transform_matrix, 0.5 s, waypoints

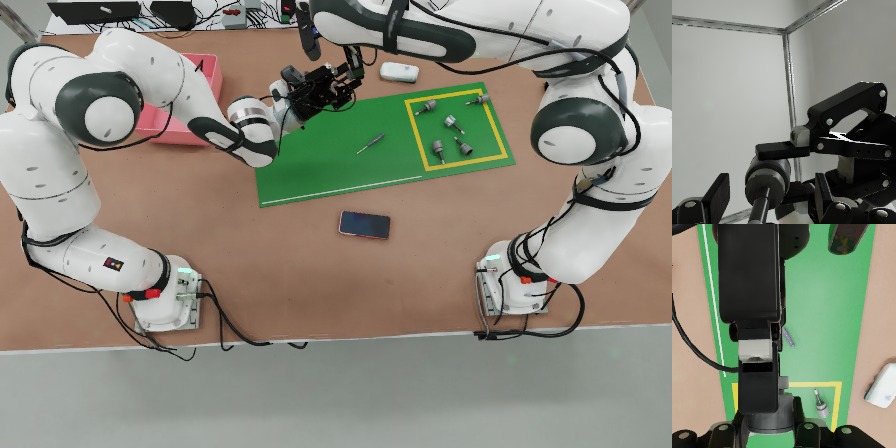R 431 -59 374, 5 -26 -96, 99 16 0, 33. L 424 -46 366, 14 -83 54, -9 53 84, 64. Camera -174 26 1018, 31 -2 -95, -4 -100 1
right matrix: -0.150 0.988 0.047 0.431 0.952 0.157 -0.263 -0.059 -0.267 0.005 -0.964 0.374; gripper: 0.033
left matrix: 0.987 -0.091 0.135 0.424 0.163 0.534 -0.830 -0.046 0.003 0.840 0.542 0.366; gripper: 0.064

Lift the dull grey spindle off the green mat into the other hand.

right matrix: -0.152 0.987 0.045 0.430 0.953 0.159 -0.258 -0.059 -0.262 0.004 -0.965 0.374; gripper: 0.000
left matrix: 0.986 -0.092 0.136 0.424 0.164 0.534 -0.830 -0.046 0.004 0.841 0.541 0.365; gripper: 0.020
